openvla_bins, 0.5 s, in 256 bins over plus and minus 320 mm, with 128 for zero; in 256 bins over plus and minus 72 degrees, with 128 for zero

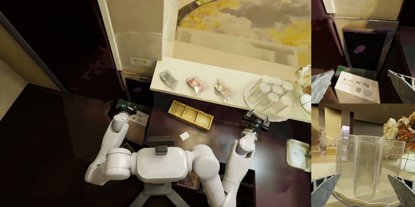R 619 55 1025, 60 -71 38, 80 50 -34, 72. L -194 24 1277, 7 -42 91, 99 10 -3, 83. Camera 1279, 0 -46 -89

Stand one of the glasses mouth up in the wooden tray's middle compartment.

128 133 131 131 126 132 223 128 128 128 128 128 128 255
